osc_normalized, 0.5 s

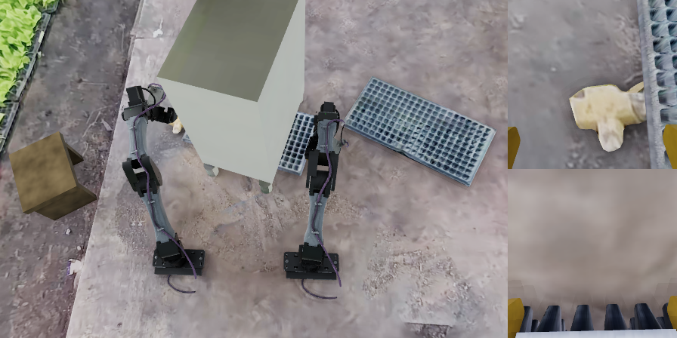R 471 -266 26, 6 23 -97, -95 30 1, 93. L 586 353 142, 58 -19 -79, -30 -95 0, 93. Camera -247 -204 1463, 39 12 -91, 5 -99 -11

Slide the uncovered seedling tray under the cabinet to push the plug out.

[-0.020, -0.069, 0.075, 0.001, -0.001, 0.000, -1.00, -0.080, 0.023, -0.094, -0.003, -0.032, 0.039, -0.45]
